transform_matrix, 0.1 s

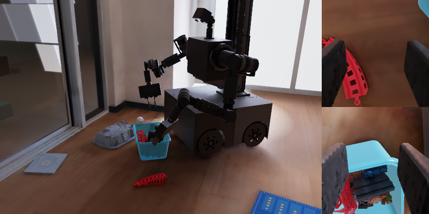R 337 -191 239, -7 27 -96, -94 31 16, 35. L 483 334 223, 37 -34 -87, -73 -68 -5, 41. Camera 944 1683 950, -32 -88 -34, -94 34 0
right matrix: -0.339 -0.938 -0.072 0.337 -0.913 0.310 0.266 -0.191 -0.227 0.156 -0.961 0.239; gripper: 0.035
left matrix: 0.570 -0.735 0.368 0.483 -0.654 -0.677 -0.338 0.334 0.497 -0.049 -0.866 0.223; gripper: 0.041

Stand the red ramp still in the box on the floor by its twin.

right matrix: -0.663 -0.746 -0.067 0.337 -0.733 0.627 0.265 -0.191 -0.155 0.224 -0.962 0.239; gripper: 0.034
left matrix: 0.578 -0.730 0.365 0.481 -0.649 -0.682 -0.335 0.337 0.494 -0.043 -0.869 0.218; gripper: 0.040
